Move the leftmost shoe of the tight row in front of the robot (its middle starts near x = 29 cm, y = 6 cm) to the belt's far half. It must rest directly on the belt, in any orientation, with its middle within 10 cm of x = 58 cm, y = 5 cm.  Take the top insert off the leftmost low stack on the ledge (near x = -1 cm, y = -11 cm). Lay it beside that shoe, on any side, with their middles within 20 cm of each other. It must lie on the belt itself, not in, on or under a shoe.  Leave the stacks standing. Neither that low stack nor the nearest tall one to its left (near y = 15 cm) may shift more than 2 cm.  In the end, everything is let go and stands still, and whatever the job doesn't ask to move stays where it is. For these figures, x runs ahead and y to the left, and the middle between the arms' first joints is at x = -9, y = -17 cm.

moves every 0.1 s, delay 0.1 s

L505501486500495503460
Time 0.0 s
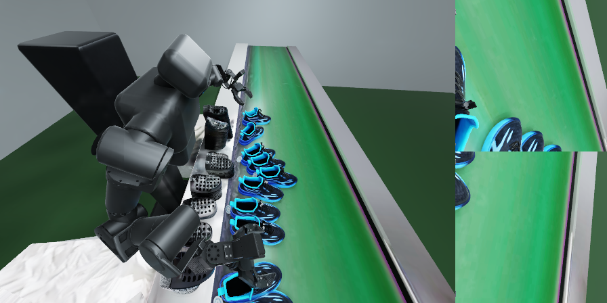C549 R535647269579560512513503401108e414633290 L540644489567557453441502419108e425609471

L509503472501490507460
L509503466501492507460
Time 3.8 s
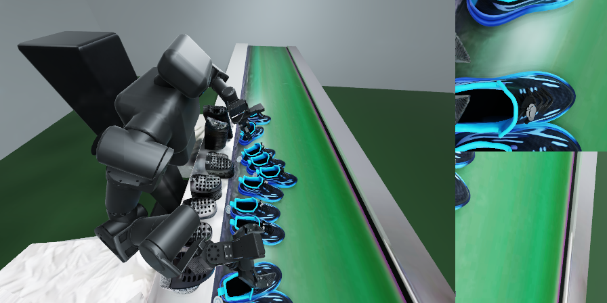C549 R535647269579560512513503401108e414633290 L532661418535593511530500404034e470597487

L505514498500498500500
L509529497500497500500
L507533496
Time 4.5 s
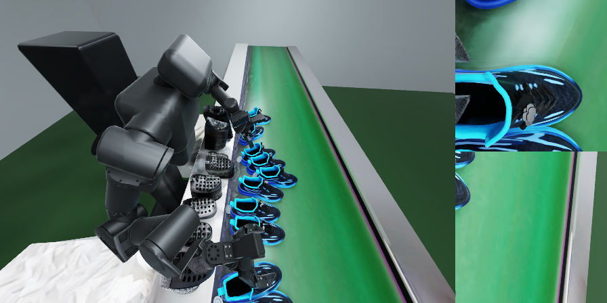C549 R535647269579560512513503401108e414633290 L537679417535593512533499406034e470607482

L506533501
L503527501
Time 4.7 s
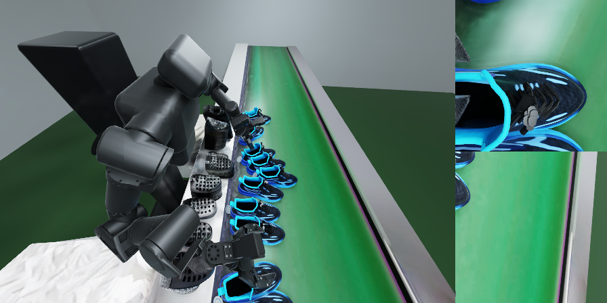C549 R535647269579560512513503401108e414633290 L538685417535593511533499406034e470609480

L500513501500499501467
L501503500500499500467
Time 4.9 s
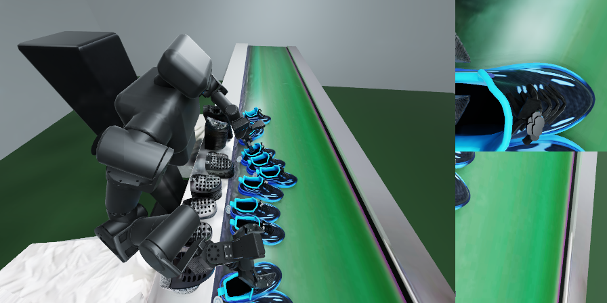C549 R535647269579560512513503401108e414633290 L538688417535593512533499406024e469610479

L501500499500500500476
L501500497499501500488
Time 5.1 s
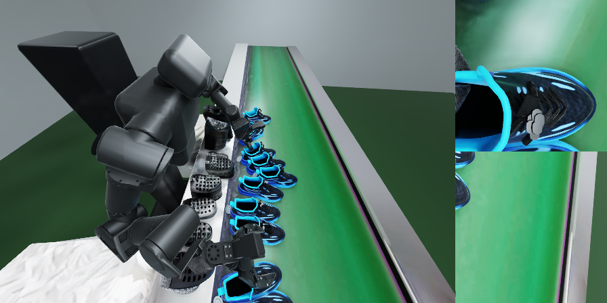C549 R535647269579560512513503401108e414633290 L538688418534593513534501406013e469610479

L501500497499500500488
L501500497499500500488
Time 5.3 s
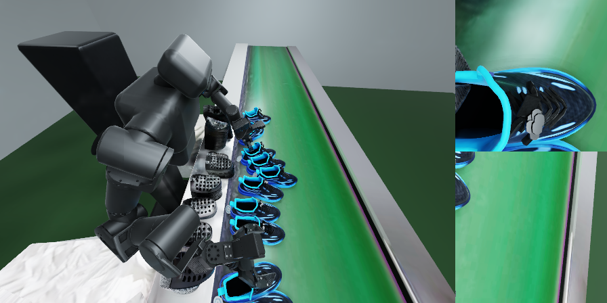C549 R535647269579560512513503401108e414633290 L538688418534593513534500406013e469610479

L501483503
L501466508
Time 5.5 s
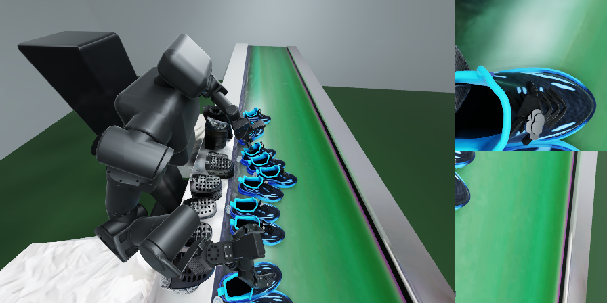C549 R535647269579560512513503401108e414633290 L537687418533594512534500406013e470608481

L509456515
L514457517e513461519
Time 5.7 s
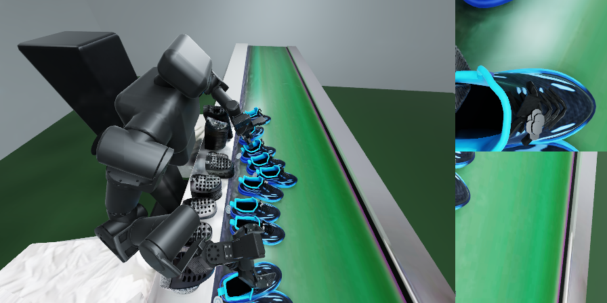C549 R535647269579560512513503401108e414633290 L538678420533594511533499406013e471602484

L518459519e514459516
L523459519
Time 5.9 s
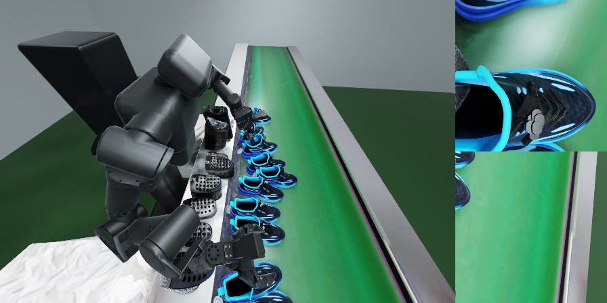C549 R535647269579560512513503401108e414633290 L540671424532594511534500406013e474595487

L517474512
L510489504
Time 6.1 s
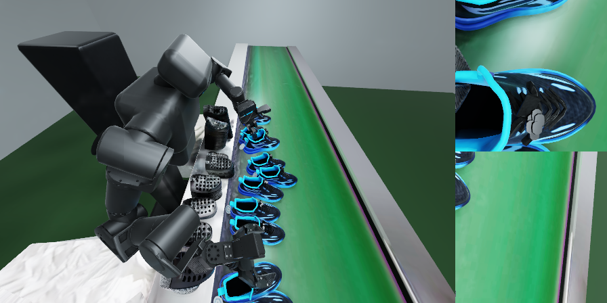C549 R535647269579560512513503401108e414633290 L544665427534593512534500406013e475590489

L502498499
L502498499
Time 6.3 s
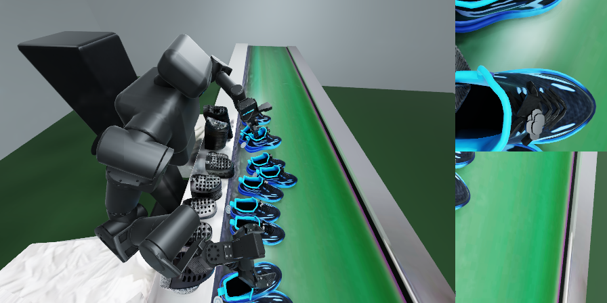C549 R535647269579560512513503401108e414633290 L544665427534593512534500406013e475589489

L502498500
L502498500
L502499500
L502499500
L502498500
L502498500
L502499500
L502499500
L502498500
L514498508500497499490
L527497516500493499490
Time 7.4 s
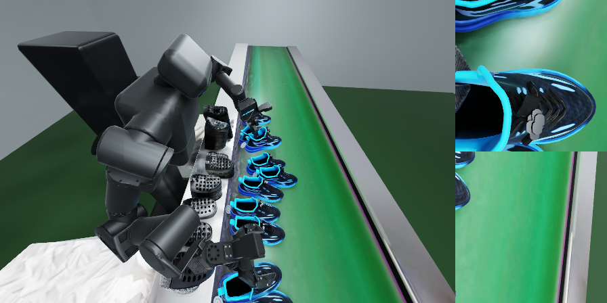C549 R535647269579560512513503401108e414633290 L545665428533594512534500406013e476590489

L532495518501492498490
L534494516500492498490
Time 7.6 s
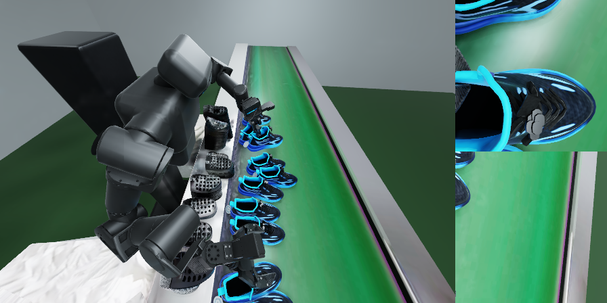C549 R535647269579560512513503401108e414633290 L551665432533593515540500408012e477592488

L535495515500492499490e515510492
L533496515500492499490e516506493
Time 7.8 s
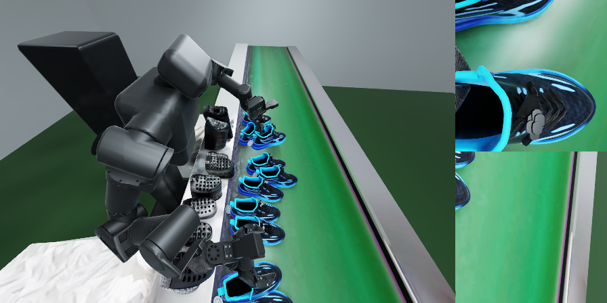C549 R535647269579560512513503401108e414633290 L557664435532593516545500411012e479594486

L534495512500491499490
L536495511500490499490
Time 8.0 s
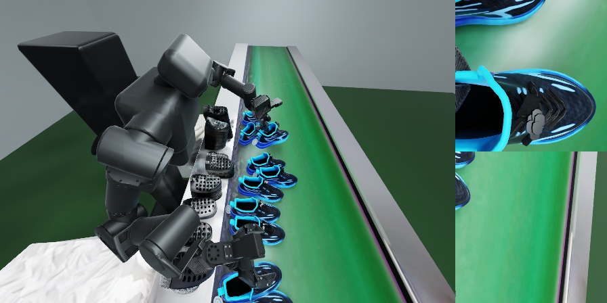C549 R535647269579560512513503401108e414633290 L563664437531593519550501414012e483597484

L534495507499491499490
L535495505500490499490
